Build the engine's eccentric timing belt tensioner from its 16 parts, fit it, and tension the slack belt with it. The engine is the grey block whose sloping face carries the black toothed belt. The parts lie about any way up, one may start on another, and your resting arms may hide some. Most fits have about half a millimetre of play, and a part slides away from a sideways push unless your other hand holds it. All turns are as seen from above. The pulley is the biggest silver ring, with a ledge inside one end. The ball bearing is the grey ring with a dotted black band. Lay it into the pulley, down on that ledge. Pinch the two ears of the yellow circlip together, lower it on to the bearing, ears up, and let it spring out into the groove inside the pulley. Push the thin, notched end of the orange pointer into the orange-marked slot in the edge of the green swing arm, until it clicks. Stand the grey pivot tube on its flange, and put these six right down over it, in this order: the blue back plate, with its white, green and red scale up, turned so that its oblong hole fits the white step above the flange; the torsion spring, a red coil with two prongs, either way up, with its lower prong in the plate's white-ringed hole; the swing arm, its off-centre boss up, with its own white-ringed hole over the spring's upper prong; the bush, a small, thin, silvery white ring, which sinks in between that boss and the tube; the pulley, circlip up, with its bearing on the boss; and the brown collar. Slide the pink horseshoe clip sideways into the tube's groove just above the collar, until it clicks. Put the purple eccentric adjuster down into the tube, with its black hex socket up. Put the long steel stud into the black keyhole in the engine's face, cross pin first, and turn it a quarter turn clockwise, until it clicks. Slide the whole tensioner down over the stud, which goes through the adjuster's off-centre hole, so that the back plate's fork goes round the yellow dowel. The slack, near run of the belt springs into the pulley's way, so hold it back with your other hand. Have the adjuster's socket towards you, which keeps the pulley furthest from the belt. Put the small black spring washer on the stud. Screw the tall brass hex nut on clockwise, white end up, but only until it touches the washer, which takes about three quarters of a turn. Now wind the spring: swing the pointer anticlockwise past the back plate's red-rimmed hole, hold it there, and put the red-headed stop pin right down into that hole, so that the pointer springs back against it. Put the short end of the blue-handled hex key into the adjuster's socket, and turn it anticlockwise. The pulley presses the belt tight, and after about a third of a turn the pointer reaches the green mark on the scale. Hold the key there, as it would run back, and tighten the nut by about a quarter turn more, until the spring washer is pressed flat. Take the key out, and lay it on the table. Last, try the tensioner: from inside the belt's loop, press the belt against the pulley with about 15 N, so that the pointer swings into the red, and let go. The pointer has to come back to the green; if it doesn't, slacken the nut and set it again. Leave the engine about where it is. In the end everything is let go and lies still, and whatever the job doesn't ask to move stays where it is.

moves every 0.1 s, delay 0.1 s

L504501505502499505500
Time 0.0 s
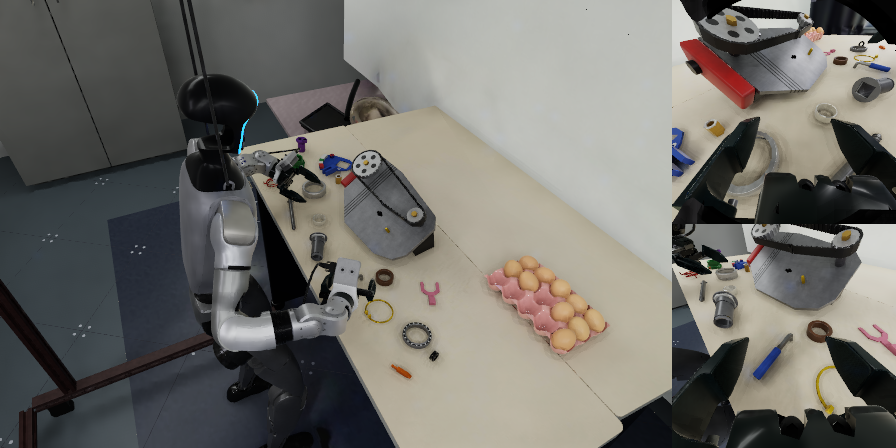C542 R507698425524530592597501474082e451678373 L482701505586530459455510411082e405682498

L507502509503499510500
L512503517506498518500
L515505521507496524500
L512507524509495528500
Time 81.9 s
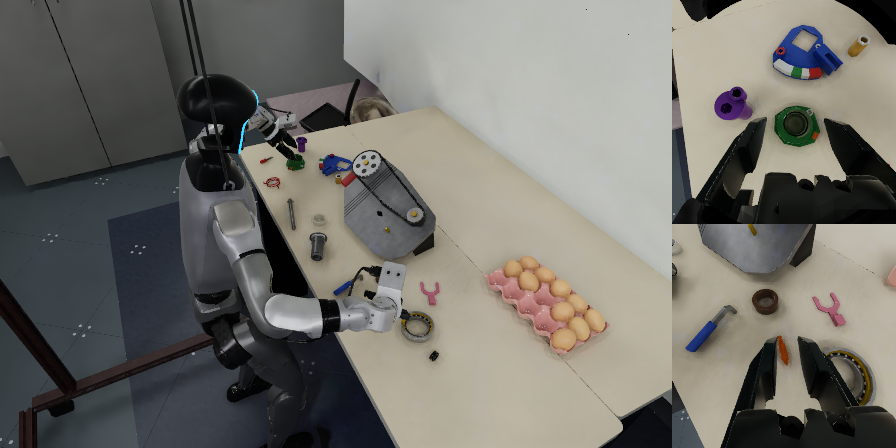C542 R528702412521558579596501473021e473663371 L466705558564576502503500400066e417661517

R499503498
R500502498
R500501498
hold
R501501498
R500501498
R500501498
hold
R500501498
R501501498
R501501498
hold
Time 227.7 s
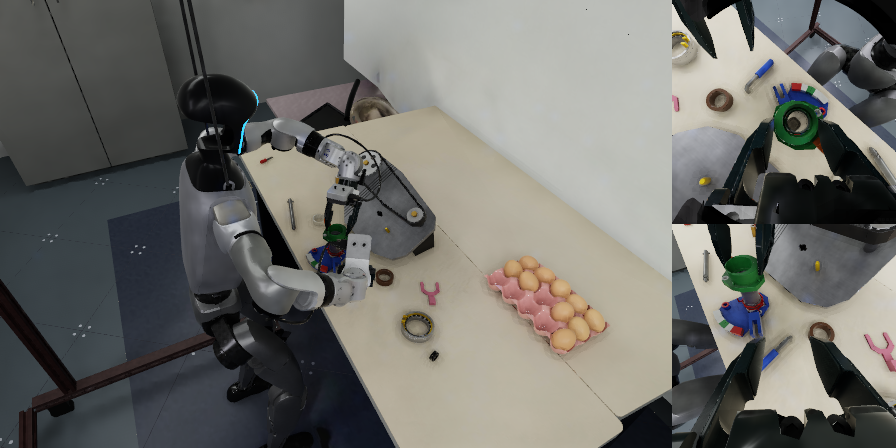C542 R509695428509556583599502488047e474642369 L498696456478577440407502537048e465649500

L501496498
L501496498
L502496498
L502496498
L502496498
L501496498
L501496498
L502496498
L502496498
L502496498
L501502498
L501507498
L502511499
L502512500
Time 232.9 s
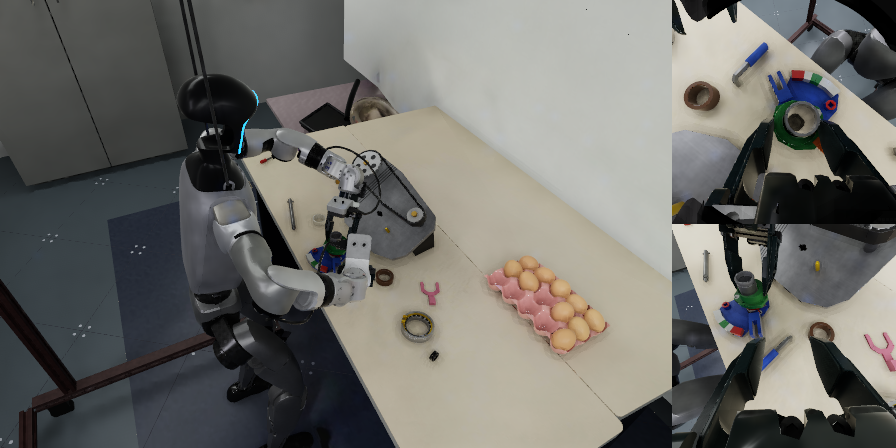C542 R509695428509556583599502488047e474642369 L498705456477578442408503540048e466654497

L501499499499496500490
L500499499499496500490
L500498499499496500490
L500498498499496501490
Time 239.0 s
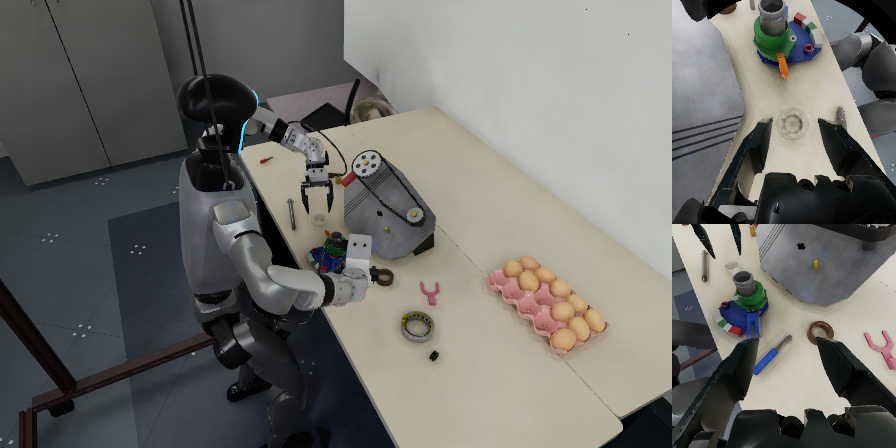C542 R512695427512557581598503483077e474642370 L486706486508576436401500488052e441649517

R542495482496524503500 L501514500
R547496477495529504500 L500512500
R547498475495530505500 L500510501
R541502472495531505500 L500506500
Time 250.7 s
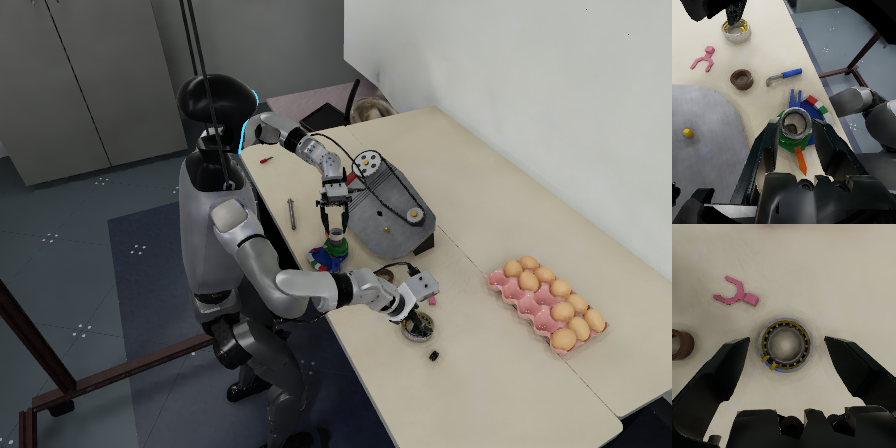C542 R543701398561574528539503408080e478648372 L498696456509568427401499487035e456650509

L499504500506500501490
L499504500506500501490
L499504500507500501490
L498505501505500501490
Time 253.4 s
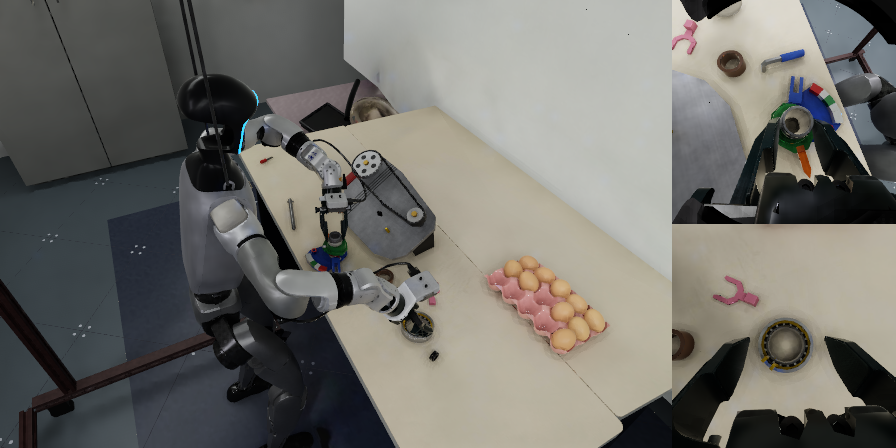C542 R543701398561574528539503408080e478648372 L497702456507575434401498488035e458651507

L500503500
L500502500
L500502500
L500502501
L500502501
L500502500
L500502500
L500503500
L500503501
L499502501
L499502501
L499502501
L500503502
L500503502
L500503502501499500514
L500503501501499500511
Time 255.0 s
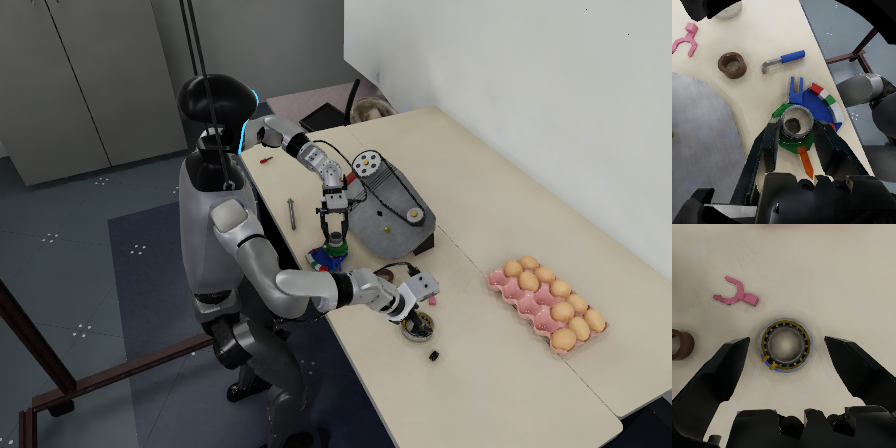C542 R543701398561574528539503408080e478648372 L498702455507574434401499488036e458651507

L500503502501499500509
L499502501
L499502501
L499502501
L499502501
L499502501
L499502501
L499502501
L499502501
L499502501
L499502501
L499502501
L499502501
L499502501
L499502501
L499501501
hold
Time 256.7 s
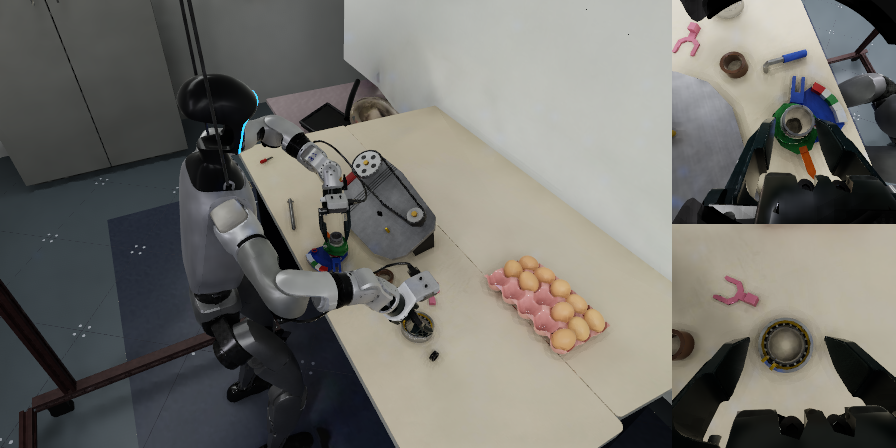C542 R543701398561574528539503408080e478648372 L498703456508575434401500488045e458651507

hold
L499498501
L499495501
L499492500
L500490500
L501491499
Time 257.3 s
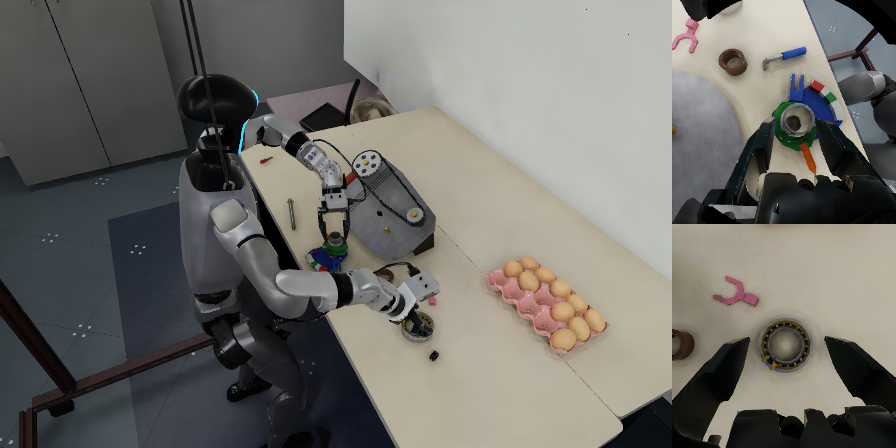C542 R543701398561574528539503408080e478648372 L498702457508576436401500487045e458651508

L502491497
L503492496
L503492496
L503492496
L503492496
L503492496
L503492496
L503492496
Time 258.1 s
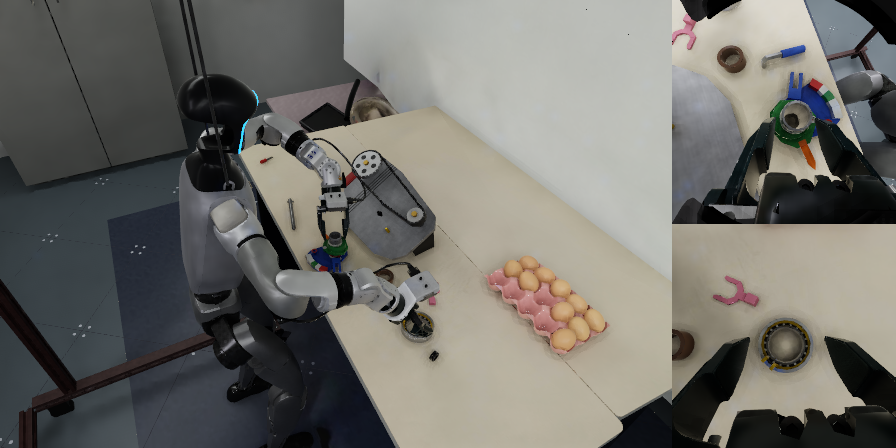C542 R543701398561574528539503408080e478648372 L497702457507576436401499487045e458650508

L503494497
L502497499
L501498499
L501498499
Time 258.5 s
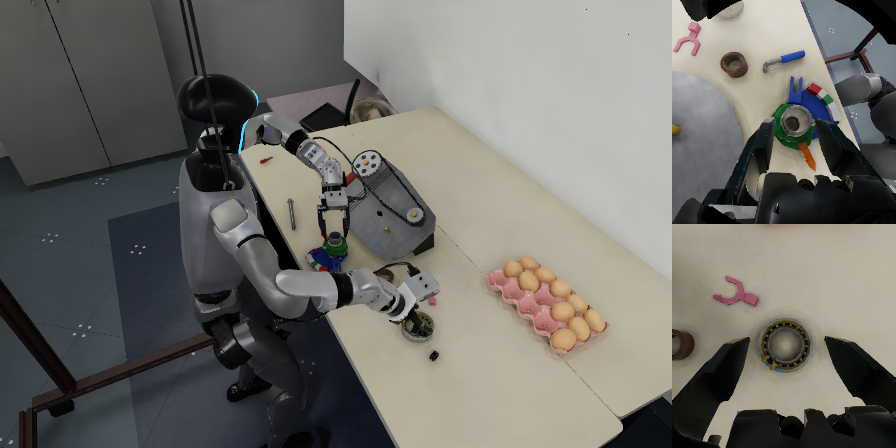C542 R543701398561574528539503408080e478648372 L497701456508576435401499487045e458650508

L502499500
L501499500
L502498500
L502499500
L502499500
L501499499
L501499499
L501499500
L501499500500500500486
L502499500500500500486
L502499500500500500493
hold
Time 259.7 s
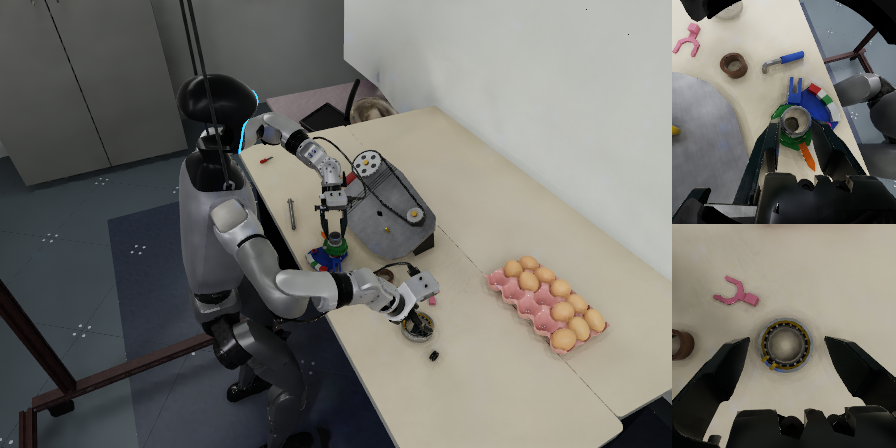C542 R543701398561574528539503408080e478648372 L497701456507575435401499488032e458650508

L501499499
L501499499
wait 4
L501501499
L501503499
L500505500
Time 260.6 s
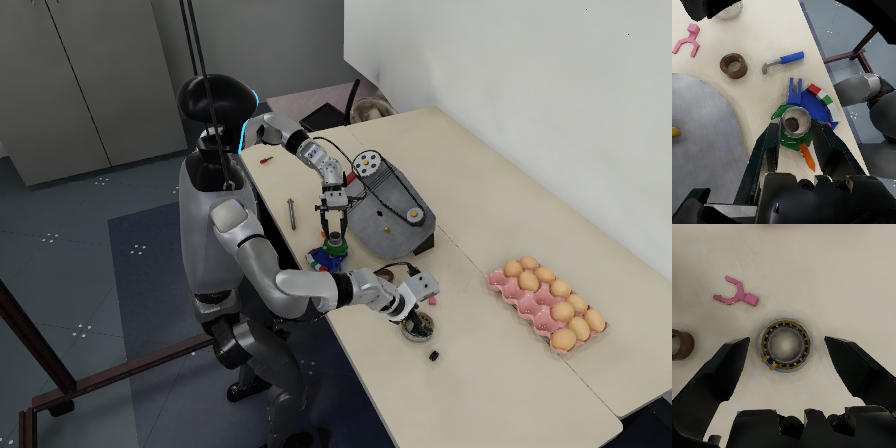C542 R543701398561574528539503408080e478648372 L498701456507575435401499488032e458650508

L500506501
L500508501
L500508501
L499509501
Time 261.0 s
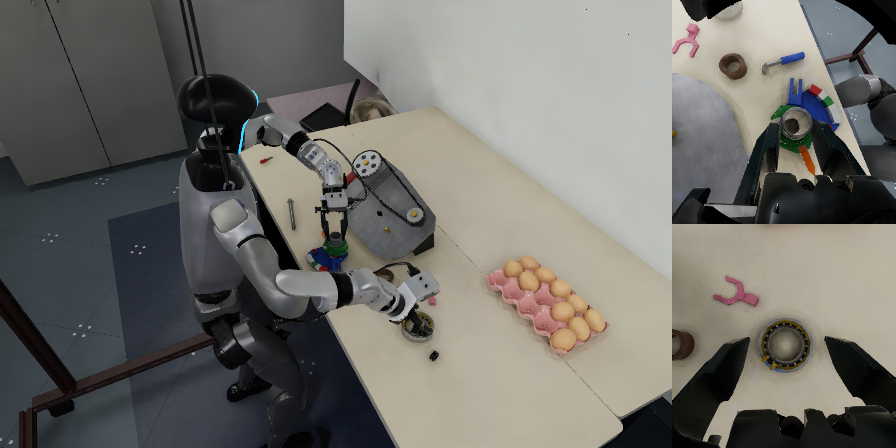C542 R543701398561574528539503408080e478648372 L498702455507575434401499488032e458651507

L499508501
L499507502
L499506502
L499506503
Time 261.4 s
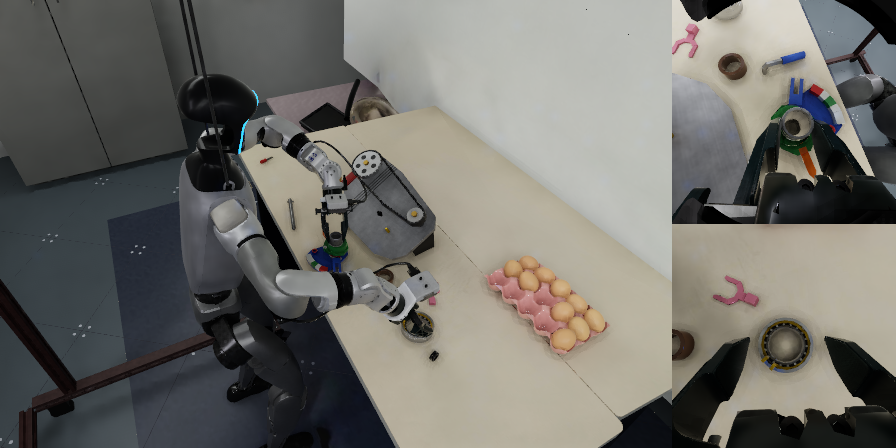C542 R543701398561574528539503408080e478648372 L498702455508574433401500488032e458651507

L498506503
L498506503
L498506503
L498506503
L498506503
L498506503
L498506503
L498506503
L498506503
L498506503
L498506503
L499506503
R500507500 L498503503501499501516
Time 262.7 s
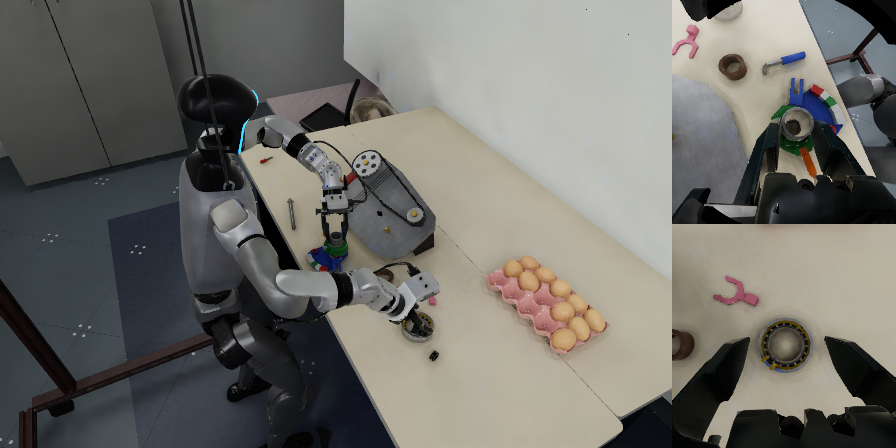C542 R543701398561574528539503408080e479649372 L498702455508574433401500488032e458651507

R500514501 L498500503501499501516
R500518500 L498501503501499501509
R499520498 L499501502
R499517497 L499491502501499501512
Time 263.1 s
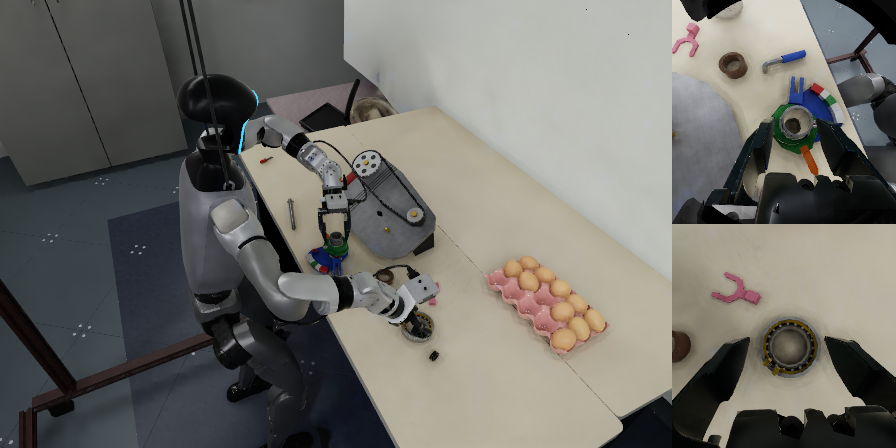C542 R543705399561574529539504408080e479651372 L498702455508574434401500488047e458651507

R498515498 L499481502501499501512
R498510498 L496471506499497500528
R498507498 L493467510498495500523
R498504498 L485472528497486499512
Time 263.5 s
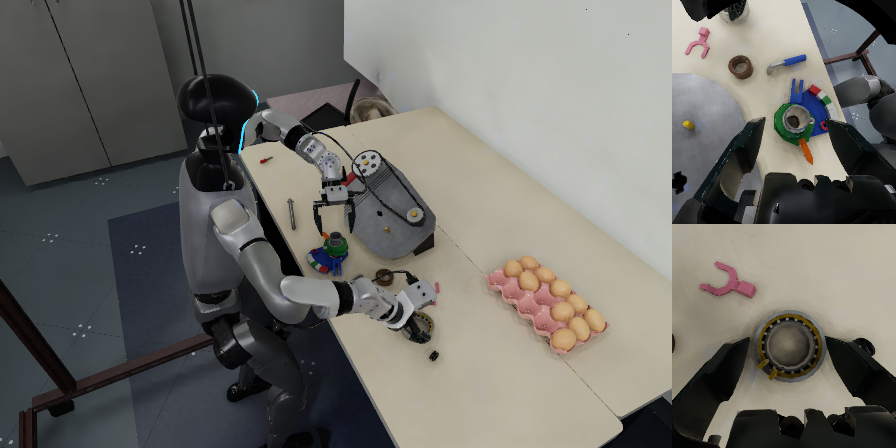C542 R543709399561574529539503408080e479653373 L497695459511576436401500483080e453646511

R498504499 L479477541496480499500
R498504500 L473486552496475498500
R498504499 L471492551495474498500
R498503499 L472496552495474497500
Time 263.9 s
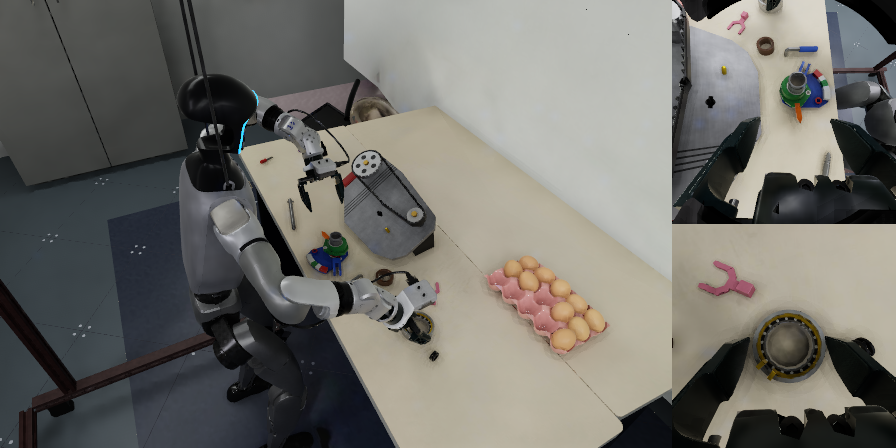C542 R543709399561574529539503408080e479653373 L491690477530574440410501457081e438641518

R498503499 L474496551495474496500
R498503500 L478497546495478496500
R498503500 L481498540495480497500
R498503499 L486499530496485498500
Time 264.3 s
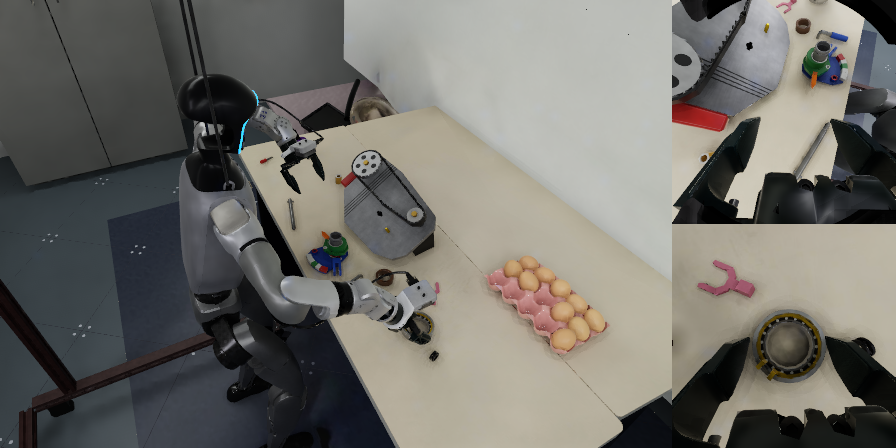C542 R543709399561574529539503408080e479653373 L481689496550571450428502430081e418636518

R498503499 L489500525497488499500
R498503499 L494501514498493499500
R498503499 L496502507498496500500
R498503499 L497502502
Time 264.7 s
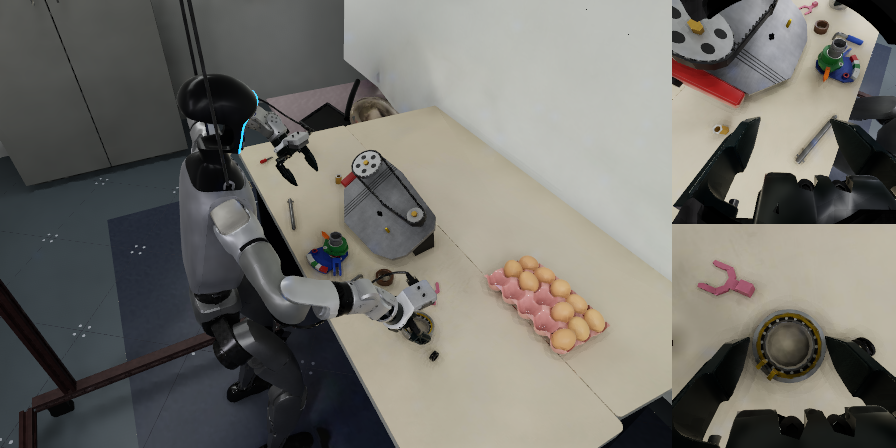C542 R543709399561574529539503408080e479653373 L478688503558568455437502422081e413634516

R499502500 L497502502
L497502502
L497502502
L497502502
L497502502
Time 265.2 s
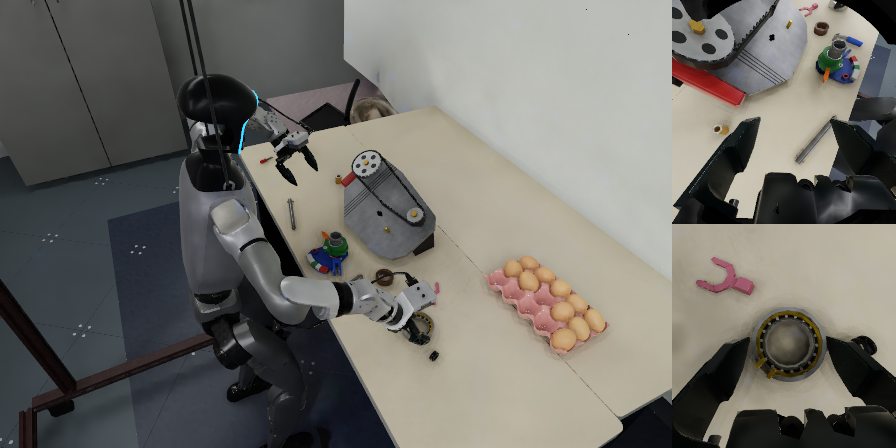C542 R543709399561574528539503408080e479653373 L478688504558568455437501422081e413634516

L498502501
hold
hold
hold
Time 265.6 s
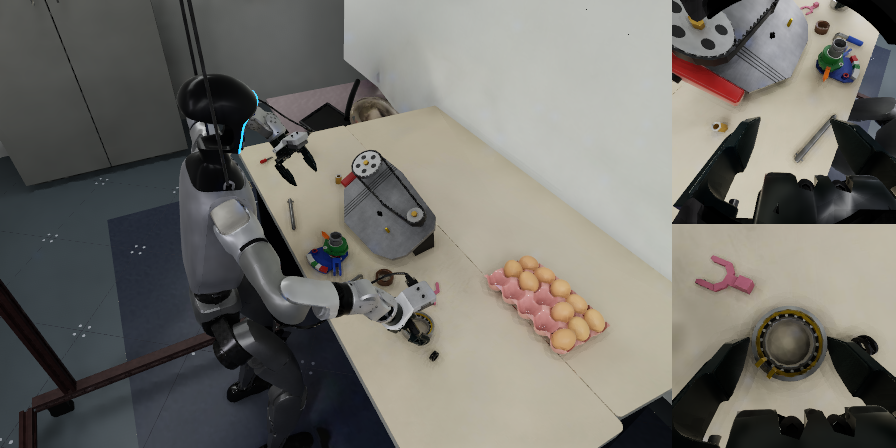C542 R543710399561574528539503408080e479653373 L478688504558568455438501421081e413634516

R500500500500500499460
R500500500500500499460
R500500500500500499460
R500500500500500500460
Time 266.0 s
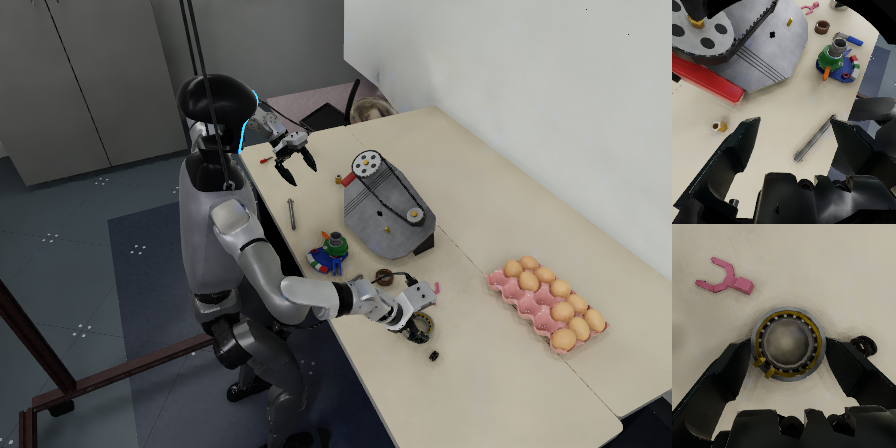C542 R543710399561574528539503408072e479653373 L478689504558568455438500421081e413634516

R499500500500500500460
hold
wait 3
R500491500
R500482500
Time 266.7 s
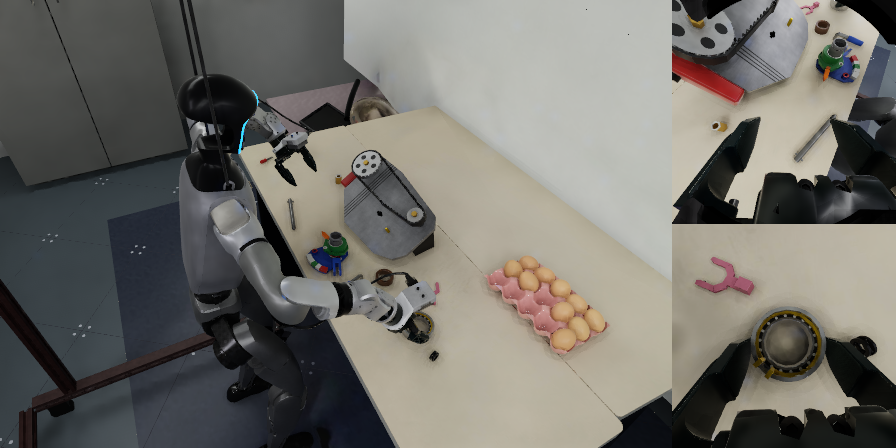C542 R543709399561574528539503408072e479653373 L478689504558568455438500421081e413634516

R495476511502496501490
R492473523503493502490
R484471542506486504490
R477471554507482505490
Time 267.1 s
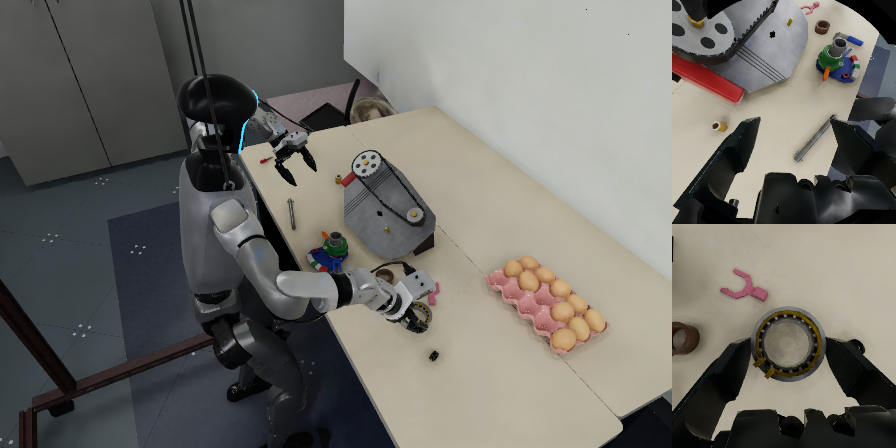C542 R541702403558575532544504411072e479648372 L478689504558568455438500421081e413634516

R469473560507478505490
R464475562507476505490
R459475560506473504490e507506506
R456476559506472502490e510510508
